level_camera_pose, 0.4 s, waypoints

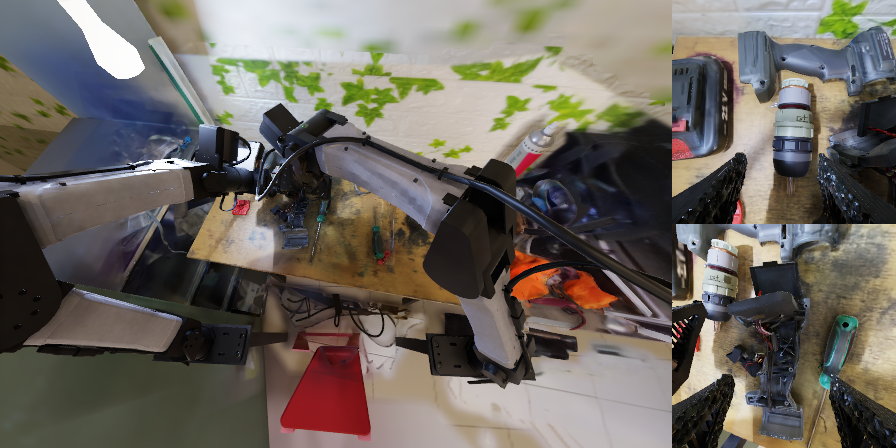R -100 454 325, -24 93 29, 96 26 -4, 76. L -231 486 390, 13 79 60, 98 0 -21, 57. Camera 561, -3 89 45, 100 3 0
R475613331476593529596526496076 L442622347513579560598500479057

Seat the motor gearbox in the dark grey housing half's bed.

R475614330476593527597526496077 L443621347514578561597500478057
